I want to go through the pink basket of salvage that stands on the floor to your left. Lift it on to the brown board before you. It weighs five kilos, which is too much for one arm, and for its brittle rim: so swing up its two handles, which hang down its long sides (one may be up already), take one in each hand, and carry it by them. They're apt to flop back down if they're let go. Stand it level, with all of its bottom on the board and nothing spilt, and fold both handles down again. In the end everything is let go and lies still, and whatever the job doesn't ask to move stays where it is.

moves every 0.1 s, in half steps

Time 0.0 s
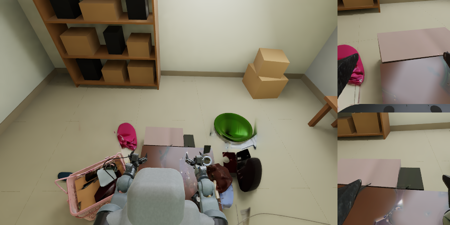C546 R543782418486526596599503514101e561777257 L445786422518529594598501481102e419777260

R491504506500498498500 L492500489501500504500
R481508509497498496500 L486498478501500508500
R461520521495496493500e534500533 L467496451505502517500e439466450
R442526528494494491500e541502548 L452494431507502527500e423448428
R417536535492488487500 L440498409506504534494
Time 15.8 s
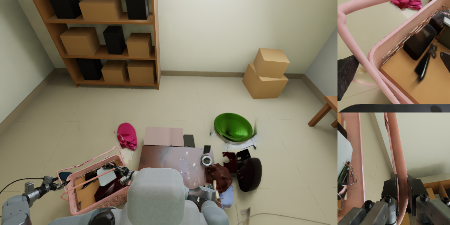C546 R400780385409505541502401517012e555768328 L315798370534562571594487467096e352702273

L509450494498526533500
L509444505500524533500
L516456497496524533494
L517464491496524533494
L521470490496524533489
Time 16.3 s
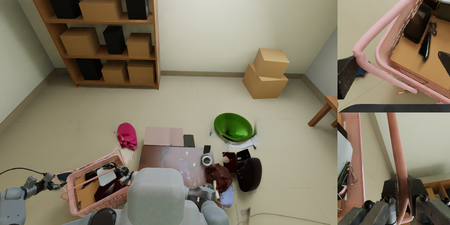C546 R399780385409505541503401517012e555768328 L316789366526575561584513448091e355699260

L521474492496524533492
L523480492498524533485
L523486492498524535489
L527494493502524534480
L533496500506526534485
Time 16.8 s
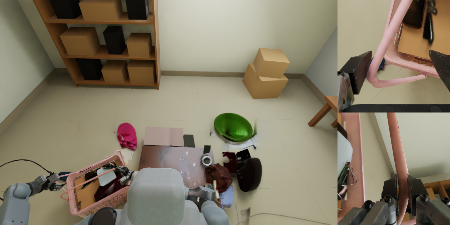C546 R399780385409505541503402517012e555768328 L320785364512582556564537432069e358697250

L533500504512524532478
L536500510515524530484e521512458
L536504510519524527478e521516460
L538500518523524525484
L531496517524522524478
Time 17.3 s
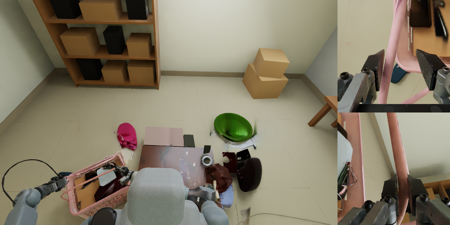C546 R399780385409505541503402517012e555768328 L326785367503573568535563431038e363698240

L527496518526520524484
L519494515526518522480
L515492514526516520486
L510496508519510515476
L507500505512506508482
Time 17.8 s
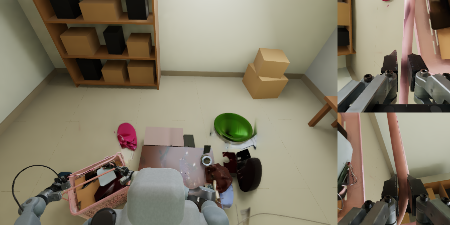C546 R399780385409505541503402517012e555768328 L329781371500557582514581443011e367702235

L506506499505504503490
L508508499500502500490
L508508497498502498490
L508508497
L508508497
L508508497
L506508497
L506508499
L506508497
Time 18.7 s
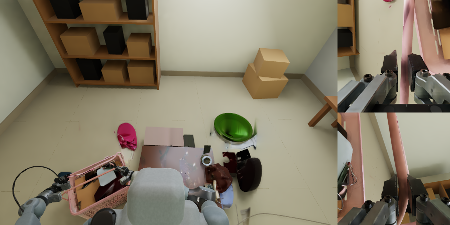C546 R399780385409505541503402517012e555768328 L329781371501556583513582445011e367703234

L506508497
L506508497
L506508497
L506508497
L506508499
L506508499
R500494502 L506502497
R500488502 L506496497
R500476502 L506484499
R500464502 L506472499
R498448502e508484521 L503456504
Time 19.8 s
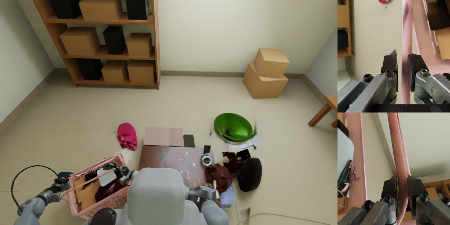C546 R400780385409508541500402519012e556767328 L330781368502560580513579441011e368702233

R496430501e507480527 L500438510506500501490
R493406497507498505490 L493414519511498502490
R488382492508496509490 L484390527515496504490
R484352489509496515490 L478364536517496503490
R484340491509496515490 L476352539517496505490
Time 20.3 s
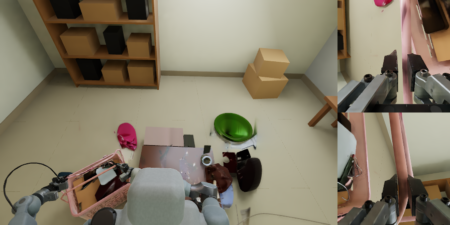C546 R402774386410513542496402521012e558763333 L332774366504563577514576437010e370699231

R484330489509496515490 L478344534517496505490
R486322488511496514490 L481340530517496505490
R486316488511496514490e488458551 L481334530517498505490
R487312486511496514490e485450555 L480330528517498505490e503508495
R495310485510496512490 L489328528517498505490e500514500
